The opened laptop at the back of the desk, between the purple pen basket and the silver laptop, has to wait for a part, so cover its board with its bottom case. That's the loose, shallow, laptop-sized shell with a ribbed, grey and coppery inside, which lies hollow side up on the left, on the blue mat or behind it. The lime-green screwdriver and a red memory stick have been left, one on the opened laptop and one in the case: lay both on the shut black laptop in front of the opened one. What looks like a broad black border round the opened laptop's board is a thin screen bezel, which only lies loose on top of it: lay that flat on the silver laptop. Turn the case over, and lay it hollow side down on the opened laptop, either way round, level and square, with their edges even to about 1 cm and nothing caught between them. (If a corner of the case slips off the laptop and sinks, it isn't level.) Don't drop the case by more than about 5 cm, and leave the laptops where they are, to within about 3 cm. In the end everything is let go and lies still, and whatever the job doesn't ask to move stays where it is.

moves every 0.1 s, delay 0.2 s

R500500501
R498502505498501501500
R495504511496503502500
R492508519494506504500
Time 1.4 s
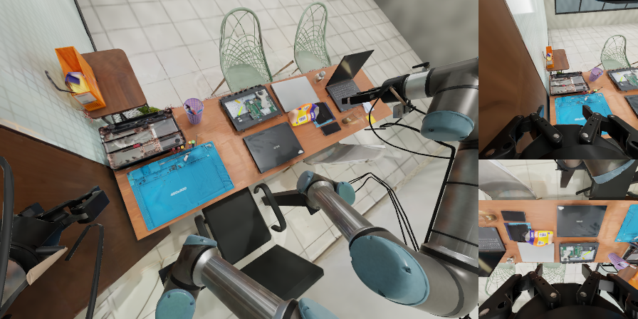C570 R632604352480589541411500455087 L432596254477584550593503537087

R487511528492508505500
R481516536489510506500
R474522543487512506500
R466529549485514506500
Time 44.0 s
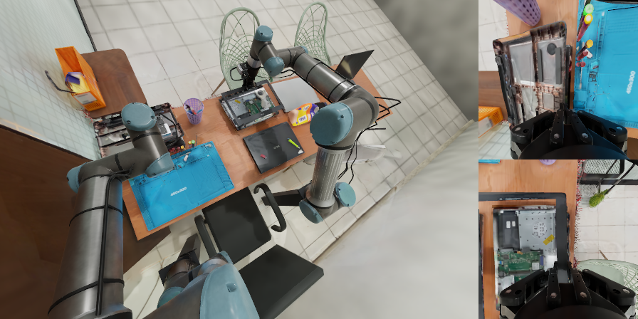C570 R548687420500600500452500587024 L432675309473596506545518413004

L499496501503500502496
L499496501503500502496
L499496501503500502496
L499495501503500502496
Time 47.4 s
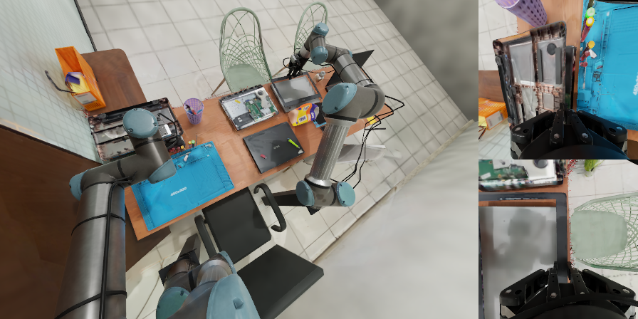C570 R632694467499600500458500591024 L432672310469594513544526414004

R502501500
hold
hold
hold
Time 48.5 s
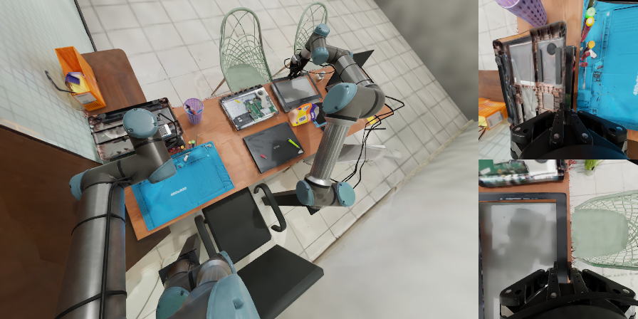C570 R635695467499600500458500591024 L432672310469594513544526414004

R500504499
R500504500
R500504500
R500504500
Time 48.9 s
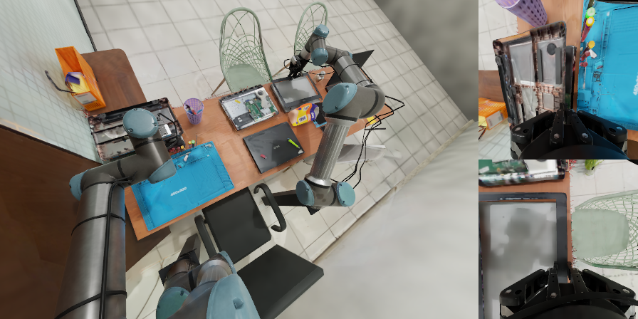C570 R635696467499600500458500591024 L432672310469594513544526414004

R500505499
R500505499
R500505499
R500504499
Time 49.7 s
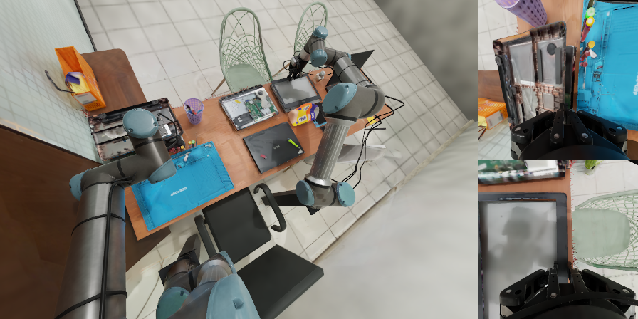C570 R635698467499600500458500591024 L432672310469594513544526414004

R500499500500501500540
R500492500500501500540
R500486500500500500540
R500480500500500500540
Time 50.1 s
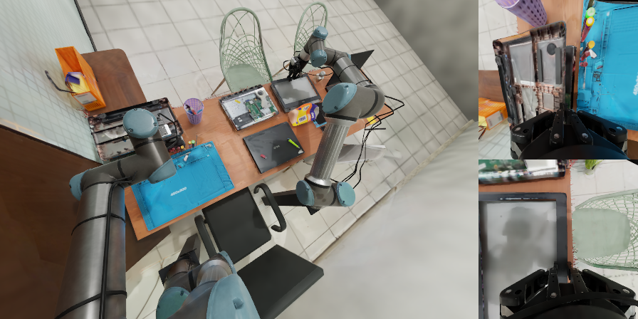C570 R635698467499600500459500591027 L432672310469594513544526414004

R500475501500500500540
R500473501501500500526
R500478501501500500524
R500484501501500500518
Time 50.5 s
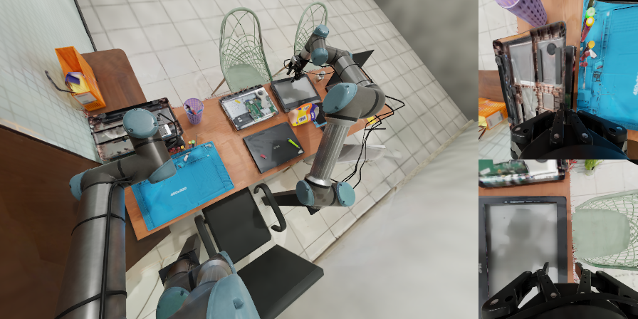C570 R635696466499600499459500591066 L432672310469594513544526414004

R500488501
R500492501
R500493501
R500494501
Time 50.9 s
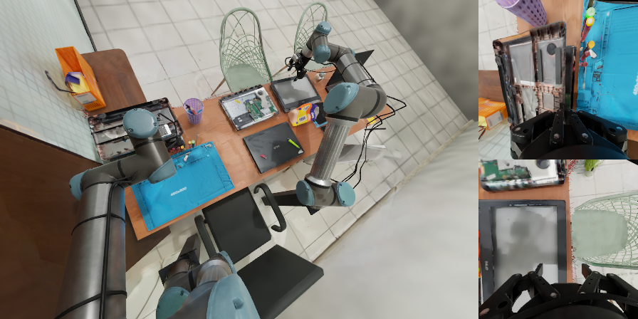C570 R635692466499600499459500591087 L432672310469594513544526414004

R500496501
R500498500
hold
hold
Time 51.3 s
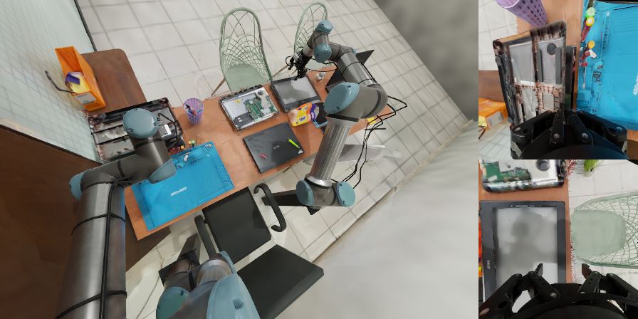C570 R635691467499600500459500591087 L432672310469594513544526414004

hold
R500502500
R500502500
R500502500
R500502500
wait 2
R499499497498499502500
R496492488495498506500
R491480475491496513500
R485464462487494520500
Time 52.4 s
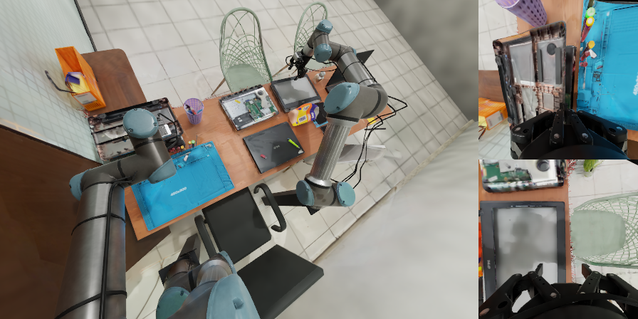C570 R634691466499600500459500591087 L432672310469594513544526414004

R480446452484493527500
R476432446484493531500
R474426446485495533500
R476427451487497531500
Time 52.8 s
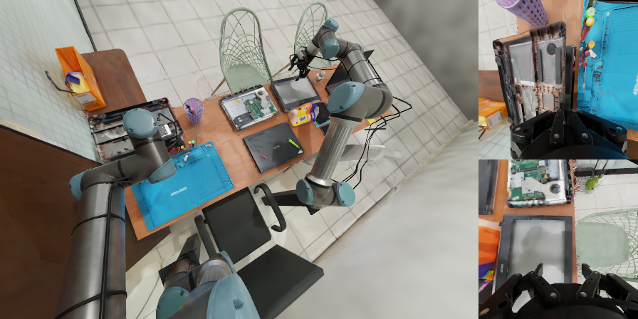C570 R631685458485598489455503589087 L432672310469594513544526414004

R481438463490498525500
R487455475494499517500
R492471486497500510500
R496483493499500505500
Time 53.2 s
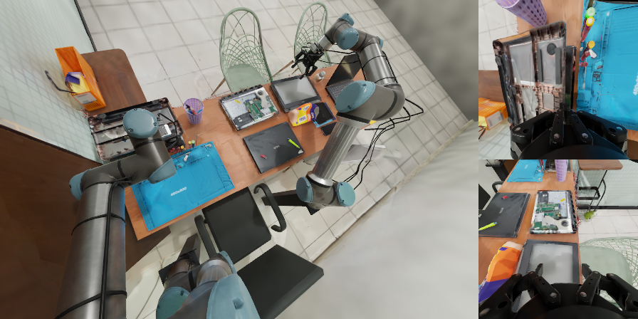C570 R626671447463590478451502587087 L432672310469594513544526414004

R498489497
R499493499
R500495499
R500495500
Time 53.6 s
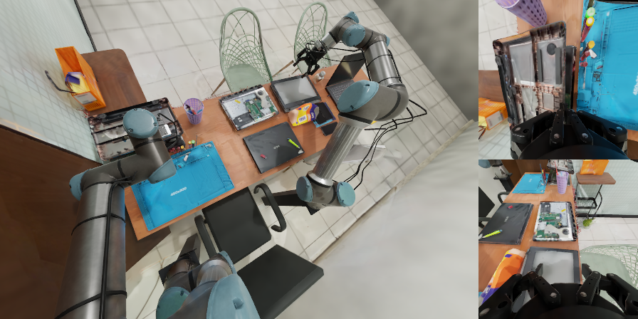C570 R624664444456586475451500587087 L432672310469594513544526414004

R500497500
hold
hold
hold
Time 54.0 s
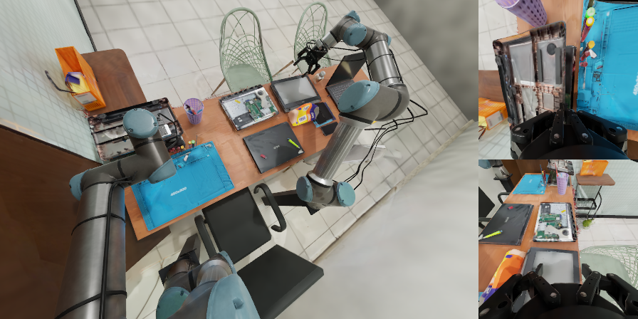C570 R624663444456586475451500587087 L432672310469594513544526414004

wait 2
L497497504500501502496
L490487516502504506496
L479471535505508513496
L468451556509512521496
L459429576512516529496
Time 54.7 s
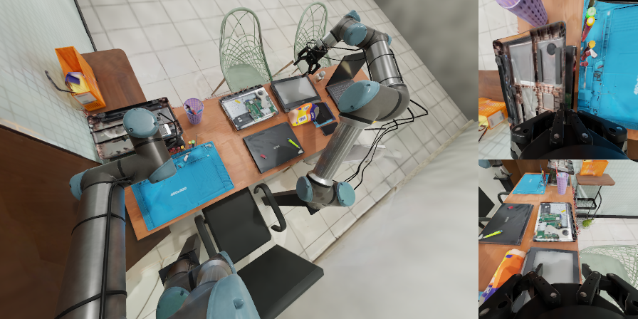C570 R624663444456586476451499587087 L431671311468594514543527414004

L454406591514518537496
L464421574511515531496
L466404578512514536496
L471389577513513540496
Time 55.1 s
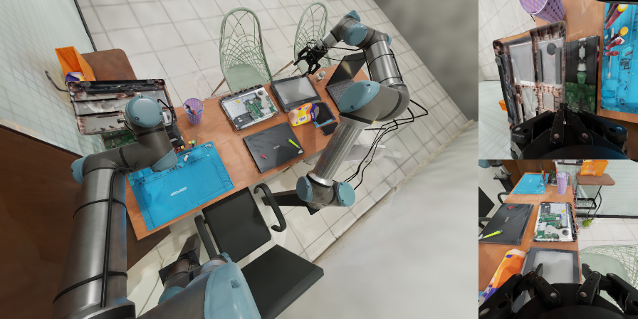C570 R624663444456586476451499587087 L422656328451583527525543413004

L479408561511509532496
L484391560513507537496
L491380554514504539496
L495403541512503532496
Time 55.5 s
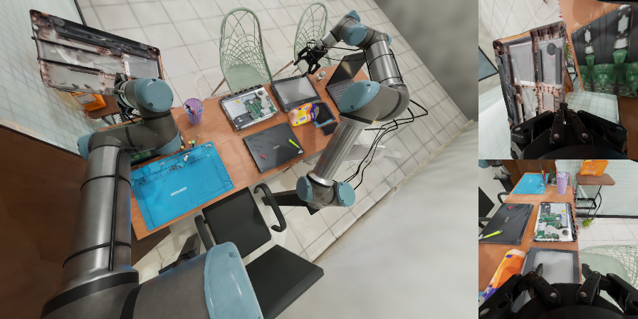C570 R624663444456586476451499587087 L415633345433562541501556417004

L501394534513500534496
L508393524514496534496
L515390514515493534496
L520395504516490532496
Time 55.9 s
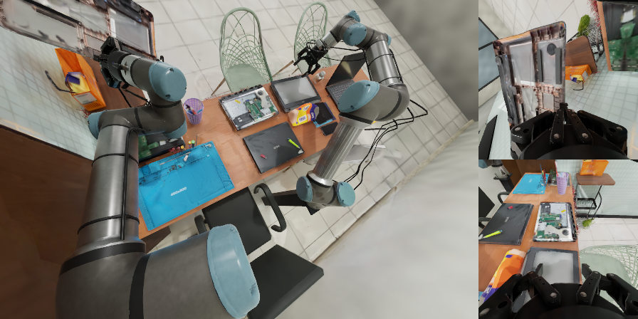C570 R624663444456586476451499587087 L413607357420536549481562424004

L524409494516488528496
L524427487514488522496
L522447484512489517496
L517465486509491511496
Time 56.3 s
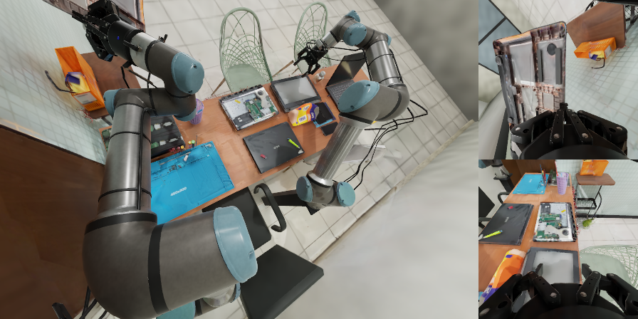C570 R624663444456586476451499587087 L417581359411506546468564430004

L512480490506494507496
L507490494503496503496
L504496497
L502499499
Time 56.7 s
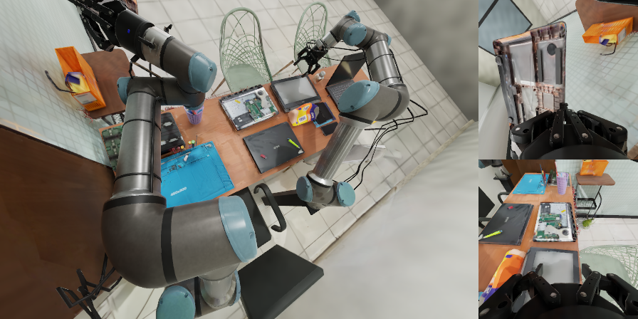C570 R624663444456586476451499587087 L422571356408492539466567433004

hold
hold
hold
hold
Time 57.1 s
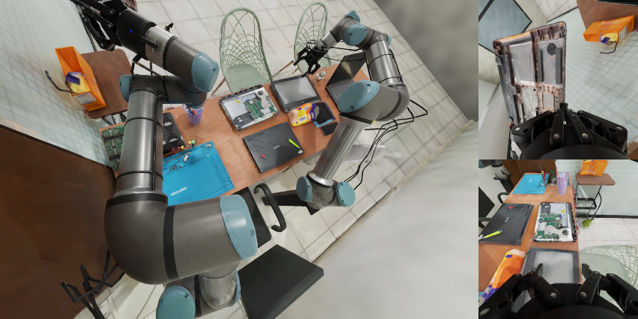C570 R624663444456586476451500587087 L422570355408491537467567434004

L501501503499501501496
L503502508497501501496
L508503517494502503496
L513504529491503504496
L520506541486505506496
L527509552482506508496
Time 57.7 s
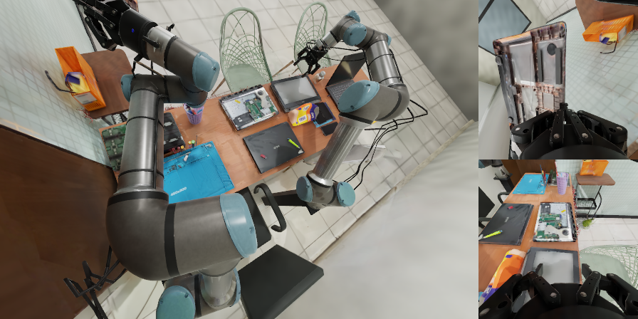C570 R624663444456586476451500587087 L423570357408491538466565432004

L535512562478508510496
L544516571474509512496
L552519577471510514496
L561524582469511516496
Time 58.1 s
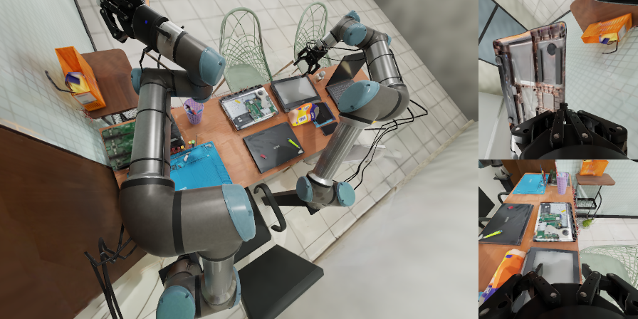C570 R624663444456586476451500587087 L429572368410491543459553426004

L569528584467512519496
L577533584465513521496
L585538582464514524496
L593542578463514526496
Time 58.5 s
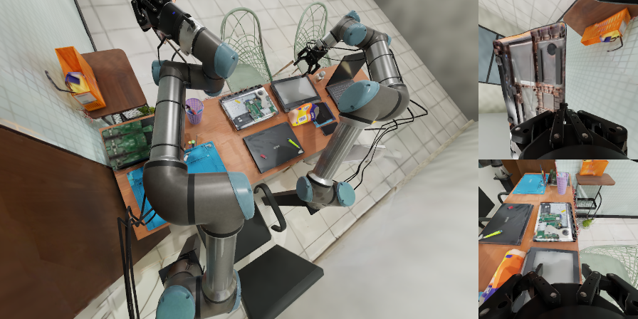C570 R624663444456586476451500587087 L443578387416492553447527419004

L600547572462515529496
L578537552471512522496
L582540546471512524496
L587543540471513526496
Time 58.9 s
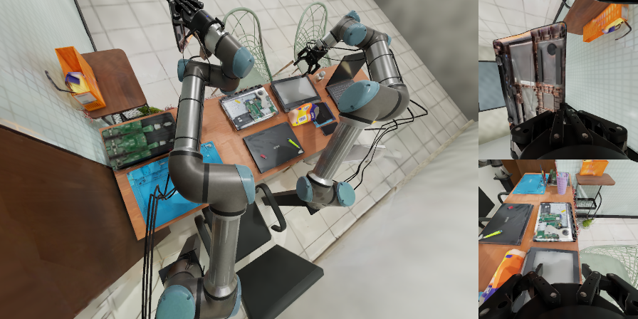C570 R624663444456586476451500587087 L464588406424494564436490424004

L597550537470514529496
L607555532468515533496
L611559524468516535496
L612561514469517536496
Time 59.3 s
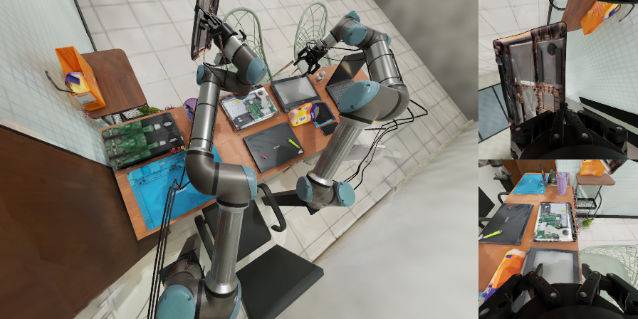C570 R624663444456586476451499587087 L485598416432495573434459437004

L611561505471517537496
L607561496473517537496
L602557487475516537496
L596551478478516536496
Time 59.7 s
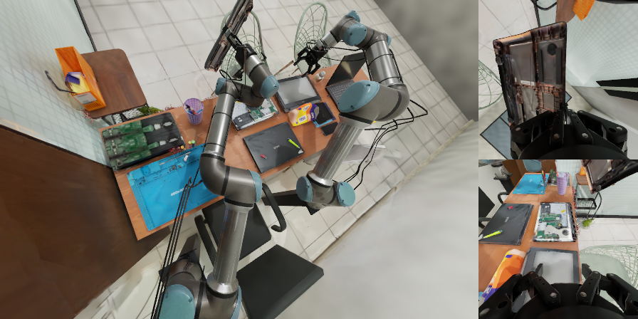C570 R624663444456586476451499587087 L511613421444498583445427461004

L589549473480515534496
L581545469482514532496
L572541466485513530496
L563536466487512527496
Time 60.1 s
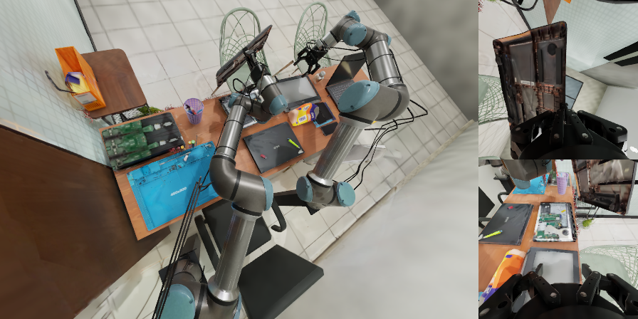C570 R624663444456586476451499587087 L535627417456500590466407483004

L554530467489510524496
L544525470491509520496
L535518475494507516496
L524512481496505511496
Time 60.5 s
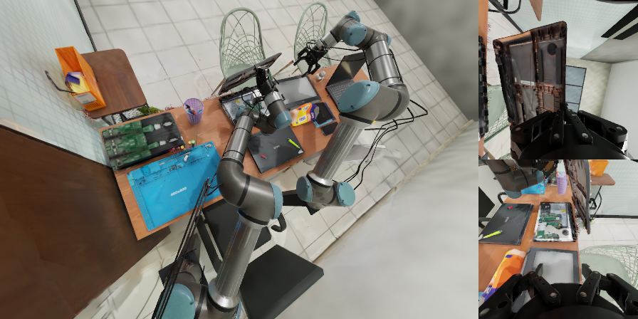C570 R624663444456586476451499587087 L550637409465501594488401497004

L515506488498504507496
L509502493499502504496
L504499496
L502497498
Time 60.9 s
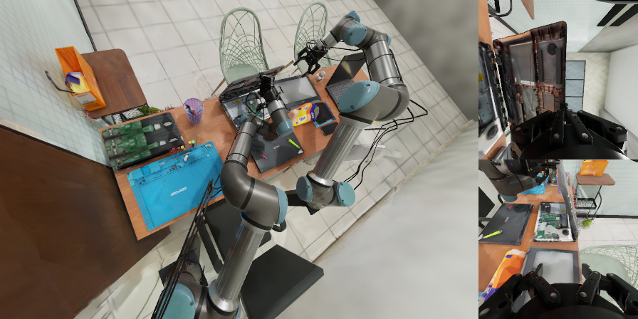C570 R624663444456586476451499587087 L557641404469502595499400502004

L501496499
L500496499
L500496499
L500497500
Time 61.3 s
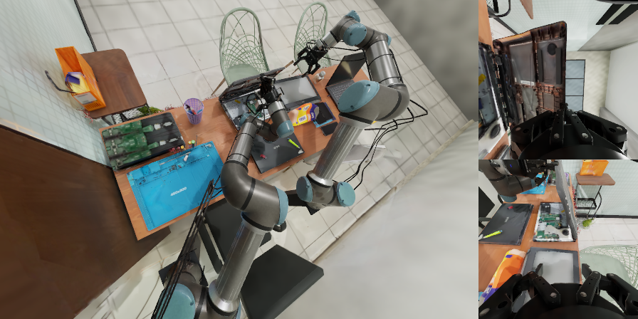C570 R624663444456586476451499587087 L558642404470502595500400502004

hold
hold
hold
hold
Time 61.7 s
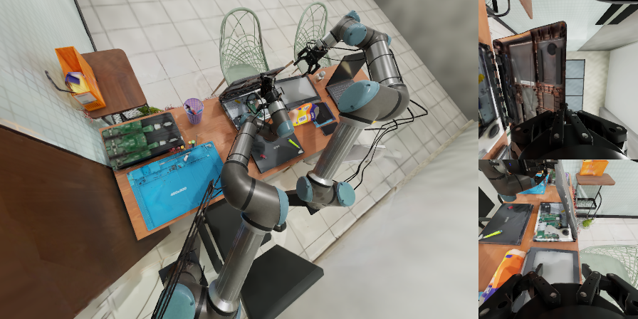C570 R624663444456586476451499587087 L558641403470502595500400502004

L500502501
L501504501
L501506502
L502509502
L502512502500501500496
L502511502
L502511502
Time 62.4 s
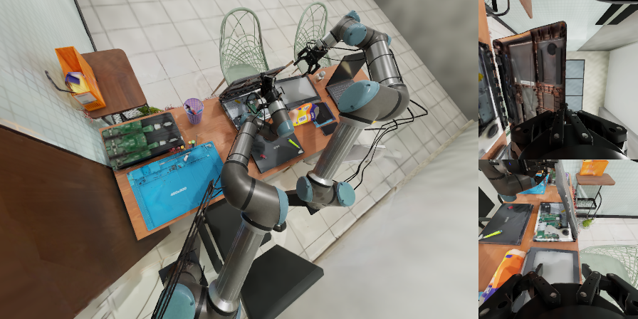C570 R624663444456586476451499587087 L558641404470501595500400501004

L502510502
L501509502
L501508501
L501508501
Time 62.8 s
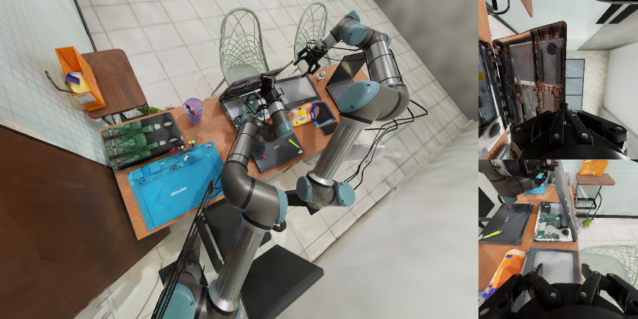C570 R624663444456586476451499587087 L559642404471501596500400501004

L500508501
L500508501
L500509501
L500509500
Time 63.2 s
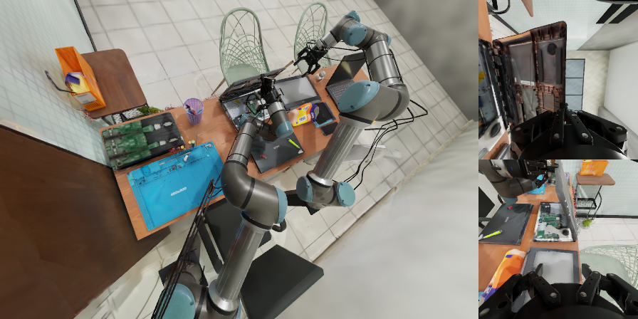C570 R624663444456586476451499587087 L559643404471501596500400501004

L500509500
L500509500
L500509500
L500508500
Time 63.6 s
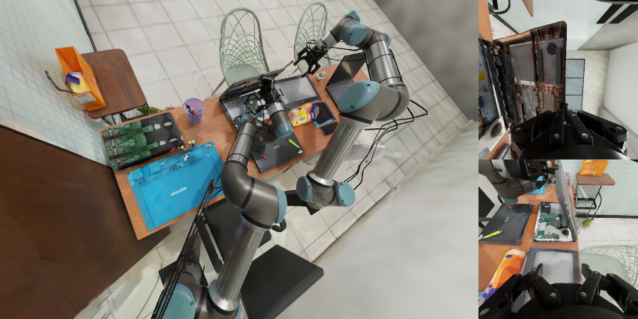C570 R624663444456586476451499587087 L559644404471501596500400501004

L500507500
L500506500
L500506501
L500505501
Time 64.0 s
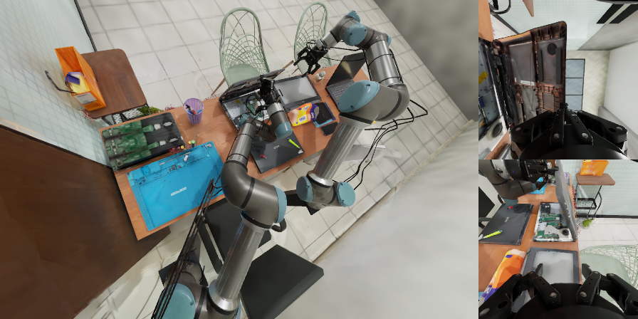C570 R624663444456586476451499587087 L559645404471501596500400501004

L500504500
hold
hold
hold
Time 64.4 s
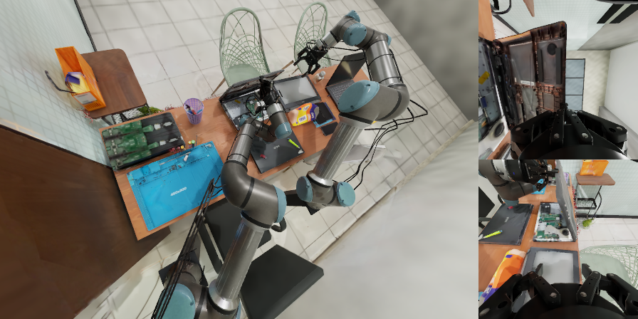C570 R624663444456586476451499587087 L559646405471501596500400501004

L503500495499500499540
L506500490497500498540
L509499485496500497540
L511497481495500496540
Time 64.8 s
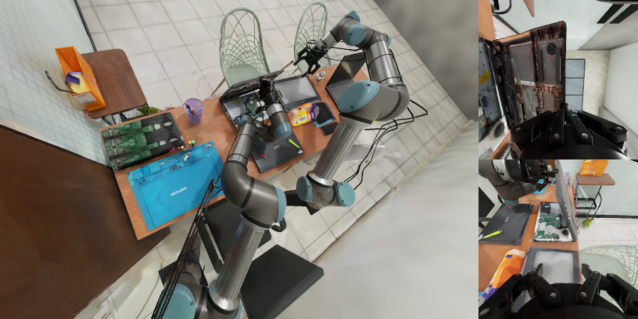C570 R624663444456586476451499587087 L559647404471501596500400502004

L510496482496500496535
L509500482496500497521
L509504483497500497506
L509507483497500498500
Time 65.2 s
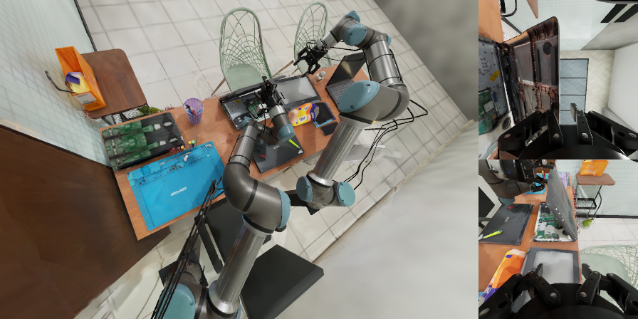C570 R624663444456586476451499587087 L561647400471506596497400505042

L509510483497500498500
L508508486
L507509486
L507509486
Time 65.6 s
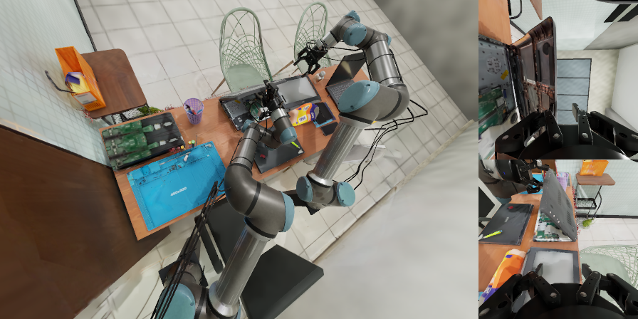C570 R624663444456586476451499587087 L563650397471509595496400508046

L508510485499500498500
L508511485
L508510486
L508511487
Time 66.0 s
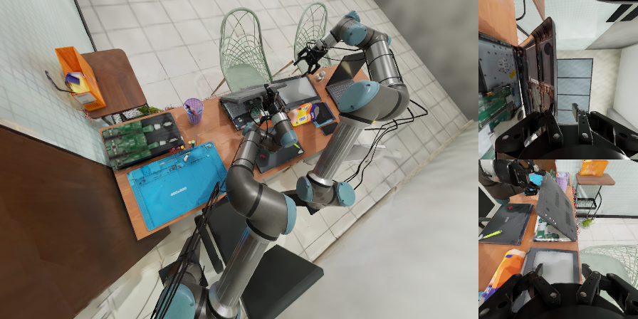C570 R624663444456586476451499587087 L565653393471511595495401510046

L507512487499500499500
L507513487498500498500
L508515486
L506512488
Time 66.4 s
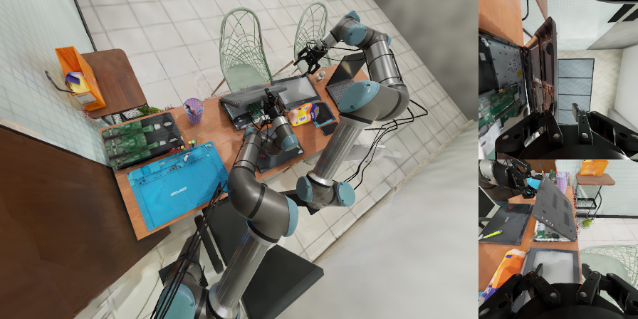C570 R624663444456586476451499587087 L567656390472512595494401511046

L506512488498500498500
L506513489
L506514488497500498500
L507515488497500498500
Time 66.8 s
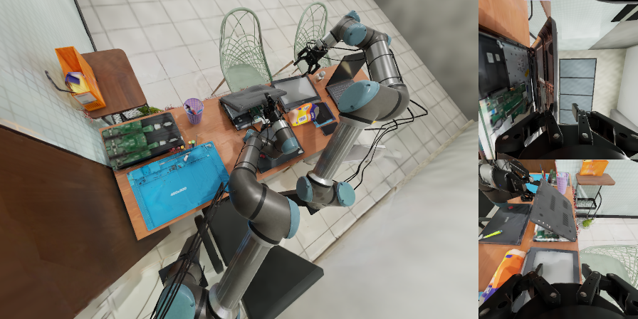C570 R624663444456586476451499587087 L569661387472514595493401513046

L506513490497500498500
L506514491497500497500
L505515491496500497500
L505517491495500497500
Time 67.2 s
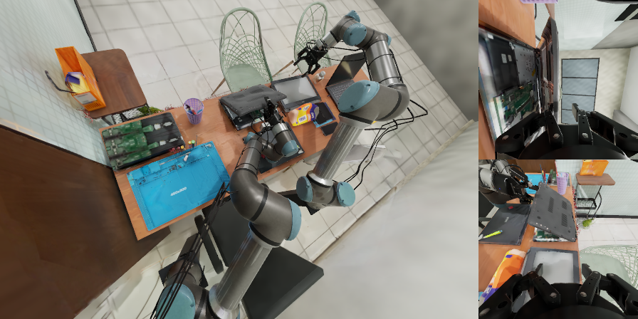C570 R624663444456586476451499587087 L570665384472517594492402516046

L505518491495500496500
L504513493496500497500
L504514494496500497500
L504515494496500497500
